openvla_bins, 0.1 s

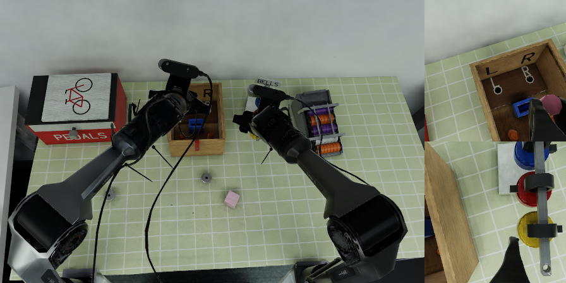R 127 -42 861, 5 -2 100, 97 25 -5, 53. L -63 -111 800, 14 -27 95, 96 27 -6, 15. Camera 909, 4 -42 -91

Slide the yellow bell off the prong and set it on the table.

128 128 128 128 128 128 133 128 128 128 128 128 128 0
